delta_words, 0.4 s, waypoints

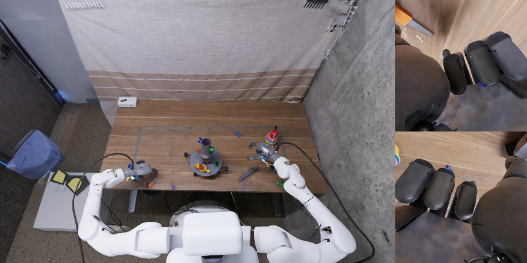R 290 1193 601, -45 89 8, -27 -5 -96, 58, tips -56 -131 234, -56 -199 235, -22 -142 136, 2 -144 130, 17 -149 127. L -320 1355 519, 3 100 -1, 49 -1 87, 70, tips -81 130 216, -82 213 216, -40 150 120, -16 154 117, 1 158 112. Camera 1402, -1 84 54, 100 2 0

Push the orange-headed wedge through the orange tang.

R right 0 tipaway 0 open 2t500499500i500500500r500500500 L left 8 down 2 near 18 ccw 17 tipright 5 close 24t504510500i505488501l500500500
